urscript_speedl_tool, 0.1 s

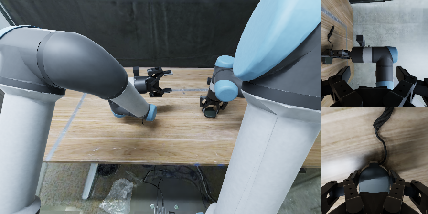R 263 602 544, 1 100 0, 98 -1 -22, 55. L 42 403 535, 99 -1 16, -1 -100 0, 85. Camera 621, 0 72 69, 100 1 0

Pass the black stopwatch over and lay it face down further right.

speedl(in_tool([0.000, 0.000, 0.000, 0.00, 0.00, 0.00]), a=5) # right
rq_move(211) # right
speedl(in_tool([0.000, 0.000, 0.000, 0.00, 0.00, 0.00]), a=5) # left
rq_move(0) # left
